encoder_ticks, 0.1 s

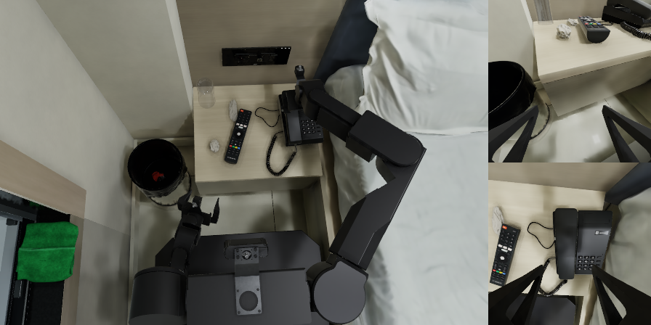R joints -99 34 109 -79 -109 -38 63, 572 -218 513, 19 1 -98, 8 -100 1, 76. L joints -22 -7 -11 119 4 -7 -32, 317 115 334, 85 -31 -43, -34 -94 1, 99. Camera 50 38 1548, 31 -6 -95, -6 -100 4
927,2429,3283,1148,807,1617,2770,76,1803,1967,1928,3404,2092,1966,1684,99

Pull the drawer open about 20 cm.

925,2431,3287,1150,806,1620,2769,76,1803,1967,1928,3404,2092,1966,1684,100
